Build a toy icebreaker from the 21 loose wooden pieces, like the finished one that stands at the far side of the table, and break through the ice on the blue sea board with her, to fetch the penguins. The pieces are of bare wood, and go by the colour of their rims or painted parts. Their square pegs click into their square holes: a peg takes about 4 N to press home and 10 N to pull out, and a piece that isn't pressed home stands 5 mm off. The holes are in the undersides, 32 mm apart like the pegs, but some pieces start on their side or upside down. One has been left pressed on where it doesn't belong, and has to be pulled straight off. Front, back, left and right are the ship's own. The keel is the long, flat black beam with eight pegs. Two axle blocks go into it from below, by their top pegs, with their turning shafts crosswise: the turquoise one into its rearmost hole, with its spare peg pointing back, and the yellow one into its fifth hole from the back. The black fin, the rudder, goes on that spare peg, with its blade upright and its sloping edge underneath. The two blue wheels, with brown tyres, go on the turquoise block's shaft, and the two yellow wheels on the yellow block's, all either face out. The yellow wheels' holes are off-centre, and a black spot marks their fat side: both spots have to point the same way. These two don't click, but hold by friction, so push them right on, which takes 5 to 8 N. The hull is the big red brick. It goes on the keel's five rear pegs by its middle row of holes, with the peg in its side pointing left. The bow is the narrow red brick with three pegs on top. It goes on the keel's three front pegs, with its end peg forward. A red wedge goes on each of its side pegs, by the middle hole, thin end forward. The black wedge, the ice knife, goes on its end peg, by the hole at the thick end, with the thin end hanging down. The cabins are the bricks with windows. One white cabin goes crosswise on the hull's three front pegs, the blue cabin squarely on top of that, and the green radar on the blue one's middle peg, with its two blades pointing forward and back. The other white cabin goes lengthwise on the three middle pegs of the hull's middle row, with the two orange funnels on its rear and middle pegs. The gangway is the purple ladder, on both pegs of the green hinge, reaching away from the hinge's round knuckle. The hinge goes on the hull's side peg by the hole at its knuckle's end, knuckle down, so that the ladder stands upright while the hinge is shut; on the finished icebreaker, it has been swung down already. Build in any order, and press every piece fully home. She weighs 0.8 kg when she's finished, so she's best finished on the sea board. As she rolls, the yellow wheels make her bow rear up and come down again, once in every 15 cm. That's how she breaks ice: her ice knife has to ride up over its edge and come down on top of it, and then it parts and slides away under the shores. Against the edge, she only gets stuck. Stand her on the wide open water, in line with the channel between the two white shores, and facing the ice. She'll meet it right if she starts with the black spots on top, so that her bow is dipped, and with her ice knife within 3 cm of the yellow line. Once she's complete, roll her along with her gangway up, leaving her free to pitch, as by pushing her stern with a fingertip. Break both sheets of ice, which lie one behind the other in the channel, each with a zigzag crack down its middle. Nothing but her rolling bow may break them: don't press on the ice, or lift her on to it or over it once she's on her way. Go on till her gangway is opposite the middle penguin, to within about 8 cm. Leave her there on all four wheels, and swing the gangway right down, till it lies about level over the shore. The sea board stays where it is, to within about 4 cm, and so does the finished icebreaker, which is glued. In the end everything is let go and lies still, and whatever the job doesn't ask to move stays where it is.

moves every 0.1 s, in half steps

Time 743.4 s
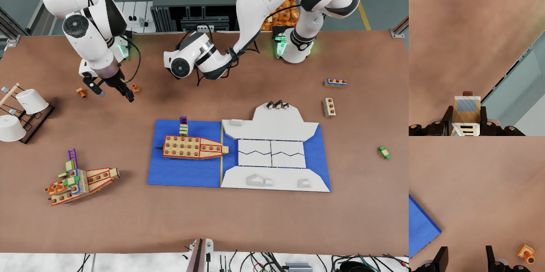C570 R411690364502600496425504566048e364565460 L474703435498565576435442549032e573597415

R557478508478420499500 L534434428506548579490
R564478504475412503500 L532434428504546579490
R570476505473406505500 L532434428502544579490
R572476506471404508500 L530434425501544581490
R571474509468402510500 L530434425499542581490
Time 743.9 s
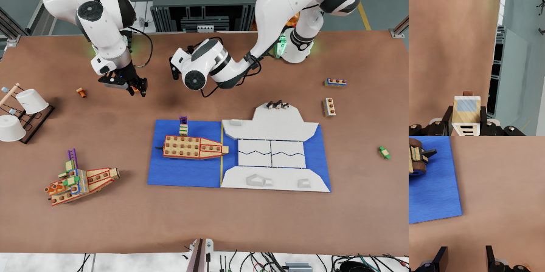C570 R425686365506599485401508513048e363565462 L480690418488559580494420559032e585594408

R569474511468402512500 L528434423499542583490
R569474515468402514500 L527432421497540582490
R566474517468402516500 L523430418497540584490
R566472519467404520500 L519428416495538584490
R566472523467404522500 L518426414495536586490
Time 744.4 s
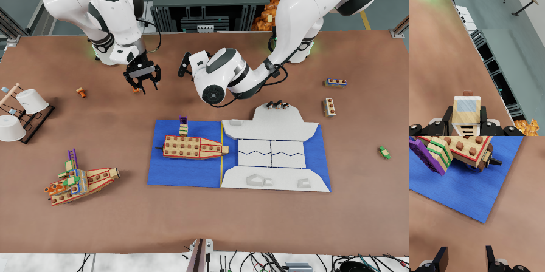C570 R439681367509596472411495455048e363565464 L488678403481553582550433555032e595593403

R565472525467406524500 L516428411495536586490
R567470527467406524500 L514430411494534588490
R565470529464406526500e482500512 L510434411495532586490
R563470530464406528500e482500512 L508438412495530584490
R560470534466408530500 L503446420496524574490
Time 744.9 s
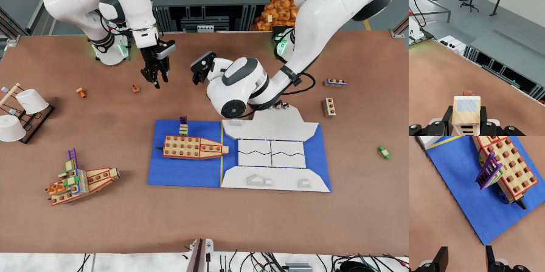C570 R452677372512591460451470418048e363565465 L494666389473547584586473543032e603594399

R558470534466408532500 L500454427496520564490
R556468536465410534500 L495468443498514548490
R556466536463410535500 L494478457497512536490
R553466539463412537500 L492488471499508522490
R553466539462414539500 L491494479500504514490
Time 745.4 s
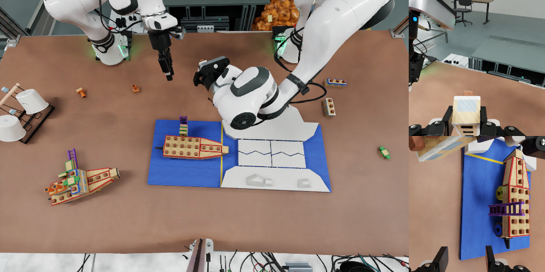C570 R461673377515585450502449414048e362565467 L495661382469542586593496536032e606597395

R549466541462414543500 L492498481501502508490
R547466541462416545500 L492500483
R543466540461418547500 L494502481
R537464537459420549500 L494502481
R531466536461424551500 L496502483
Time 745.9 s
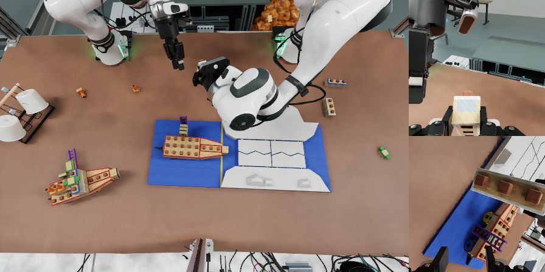C570 R470668384521577439560441446048e361565470 L494660381469541586594499535032e606599394

R528466534461430549500 L498504488
R530468530463436548500 L499502494
R535470527464440546500
R545470526461438551500
R553470527460434555500 L499498504
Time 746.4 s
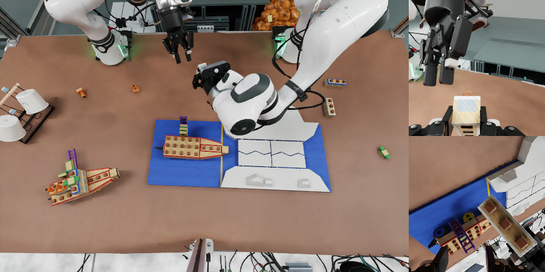C570 R476663389523568431589456487048e361566471 L494661379468539586594501535032e606602391

R561472528460434559500 L499498504
R565478529460436561500
R561486524466444556500
R558494522471452549500
R548500516479464538500
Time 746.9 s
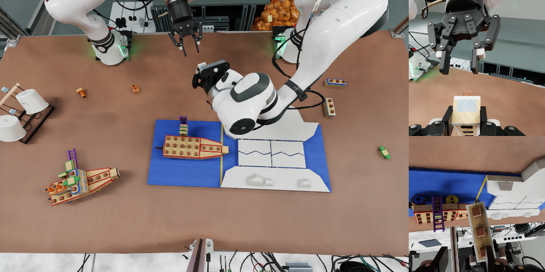C570 R484657393526560424596488524048e363566470 L494660380468539586594500535032e606602391

R539502511484472530500
R527506510491480521500
R519508507494486513500
R515508506497488510500
R513508506497490508500
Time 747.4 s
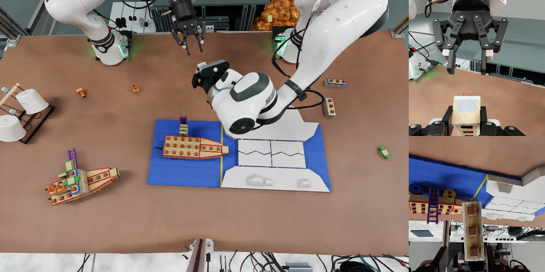C570 R487657393527558423595497531048e365565469 L493660380468539586594500535032e606602392

R511508508499490506500
R511508508499492506500 L504504501
R511508506499492504500 L504504501
R508506503 L502504500
R504504499 L502504502
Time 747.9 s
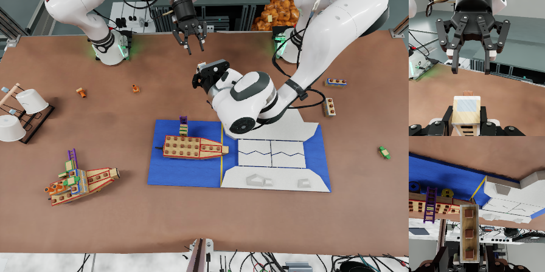C570 R488657395528558423594500534048e366565468 L494660379468540586594499535032e606601392

R502502498
hold
hold
hold
hold
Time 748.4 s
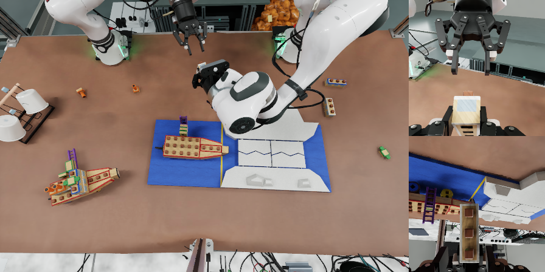C570 R488658394528558424594500535048e366565467 L494661380469540586594499535032e606601392

hold
hold
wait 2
R501510490
R505518480500498498500
R510530469
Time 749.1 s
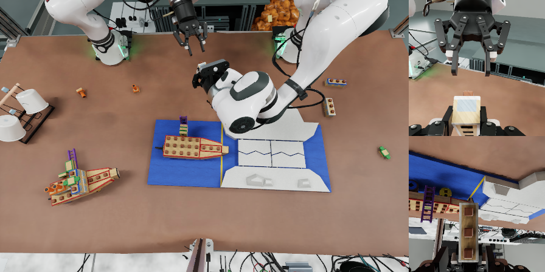C570 R489658393529558424593501536048e367565466 L494661380469540586594499535032e606601392

R511540461504498497500
R513538465505500495500
R516534468505502495500
R518526474505504495500
R517520478503504494500
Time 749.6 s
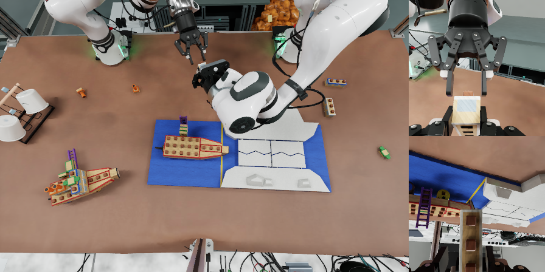C570 R490664388531558425593500538048e371565462 L494661380469540586594499534032e606601392

R517516480503502494500
R512514483
R512512485503502496500
R512512485503504496500
R512512483503504494500
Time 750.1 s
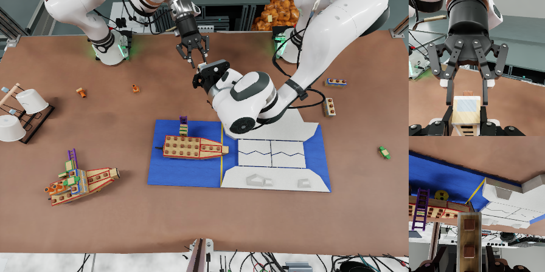C570 R491666385531559425592500538048e373566459 L494661380469540586594499534032e606601392

R510510485503504494500
R508508487503504494500
R507506493503504496500
R507502495
R506502497
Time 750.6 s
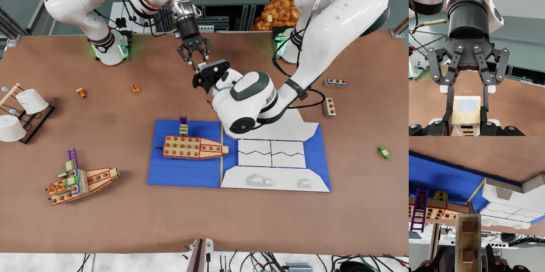C570 R492667384531559425593500538048e375566457 L494661380469540586594499535032e606601392

R504502497
R504502499
hold
hold
hold
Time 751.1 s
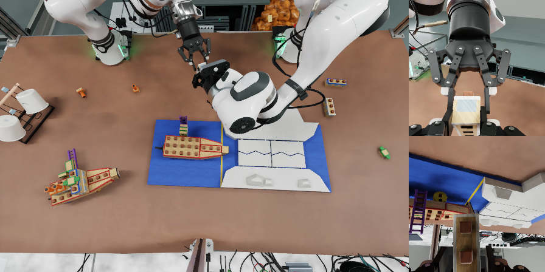C570 R492667383531559425593498537048e375566456 L494661380468540586594499535032e606601392

hold
hold
hold
hold
hold
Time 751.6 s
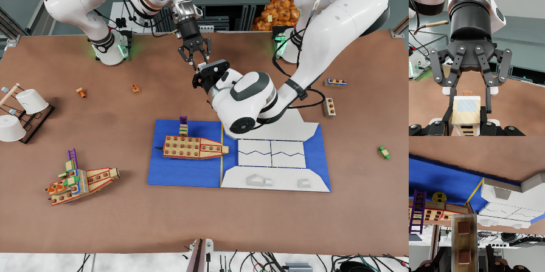C570 R493667384531559426593498537048e375566456 L494661380468540586594499535032e606601392

R498498498498500500460
R498498498498500500460
R496498499498500500460
R500498502500500500468
R500498502500500500468
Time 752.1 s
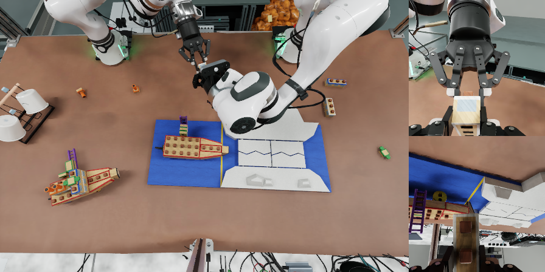C570 R493667383531559425593498537031e375566456 L494661380468540586594499535032e606601392

R500498502500500500468
hold
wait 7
L498498500500500500514
L498498500500500500509
L498498500500500500509
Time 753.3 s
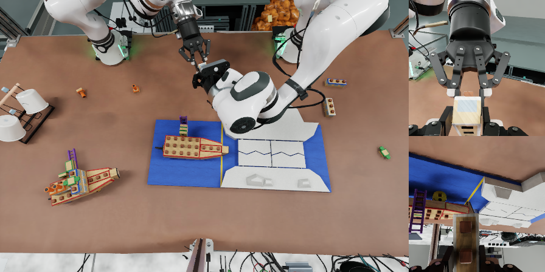C570 R493667383531559425593498537031e375566456 L494661380468540586594500535038e606601392

hold
L503502496
R496500497 L503504494
R496500497 L503504494
R496500497 L503504496
R496500497 L503504496
R496500497 L503504496
R496500497 L502504498
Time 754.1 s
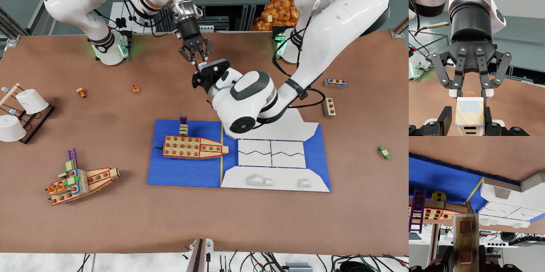C570 R493667384531559425593498537031e375566456 L494660380468540586594500535041e606601392

R496500497
R496500497
R496500497
L506494487
L510486473
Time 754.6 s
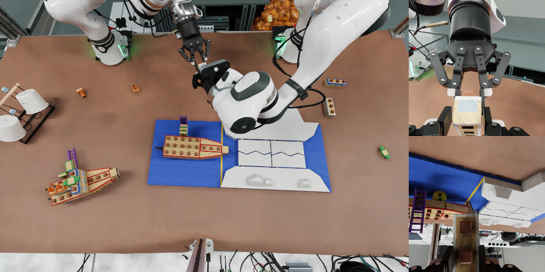C570 R493667383531559425593498537031e375566456 L494660379468540586594500535041e606601392

L519474446
L528462425
L530464427
L523474436
L511492459
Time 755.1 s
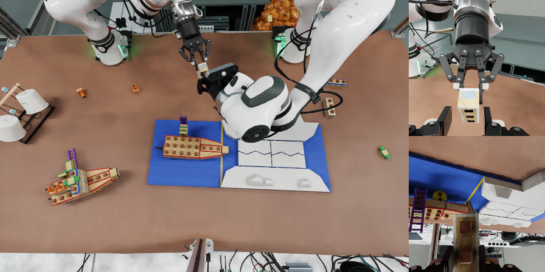C570 R493667383531559425593498537031e375566456 L499653369466541585593500537041e607602391

L501504478502506498500
L497510490502506498500
L497510496502506498500
L499510496500506498500
L501508494
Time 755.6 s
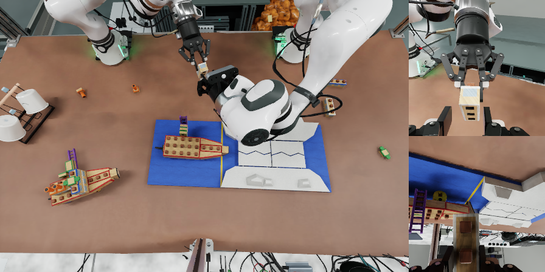C570 R492667383531559425593498537031e375566456 L499654368467541585593500536041e606605390

L501506492
L499502492
L499500492
L499498496
L500496498
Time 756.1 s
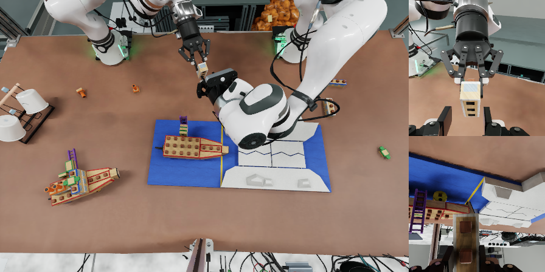C570 R492667383531559425593498537031e375566456 L498655367469540586594499535041e604608388

L500496502
L499496504
L501498504
L501498504
L501498504
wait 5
R499500492503504494490 L520504501499498494500
R500500484508510489490 L536508499497496490500
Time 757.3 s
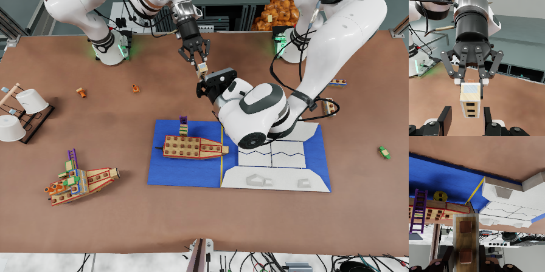C570 R492667383531559425593498536031e375566456 L498655367469541586594499535041e604608388

R499500466515522478490 L577518498493490477500
R501500450522530469490 L613526499488486466500
R504500436530542458490 L651536500482478455500
R510502427537552450490 L678544499477472446500
R514506425539558447490 L693550501473466442500
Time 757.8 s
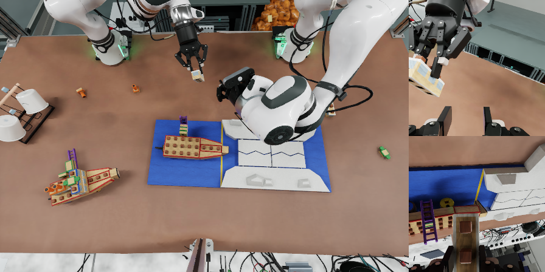C570 R489666375526563426596477514031e375566455 L516658365471549582589483542041e614597393

R518512426542560445490 L699554504472464440500
R521518430542562445490 L699556506471462442500
R523520434542562445490 L697556506471460444500
R524520439537560448490 L693554505471458448500
R523518445535558452490 L689550503470456450500
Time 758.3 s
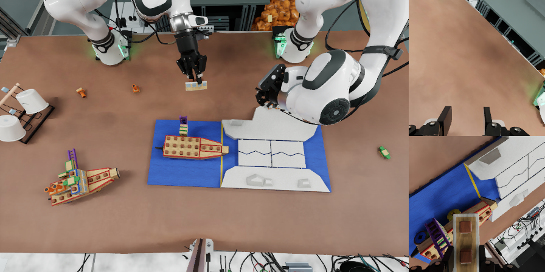C570 R488665363520573434577447464031e377567449 L555668364477571566565461565041e622576416

R523518445532562454490 L671544503472460456500
R522518444534566454490 L651536504473462462500
R520518442532570454490 L624528496476468469500
R516518438532574456490 L605524488477472475500
R515518435532576458490 L615526471475468473500
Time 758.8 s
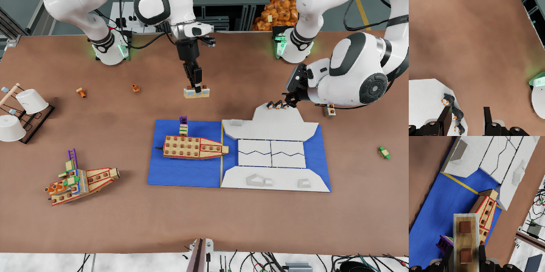C570 R488666356517579441541440431031e380568445 L579674363482582554542458580041e620568432

R513518435532578460490 L631530457474462470500
R513518435531580462490 L657532454472456470500
R513518435529582464490 L673534458470452470500
R515518435529584465490 L684532470469452472500
R515520435527584467490 L686532480467450471500
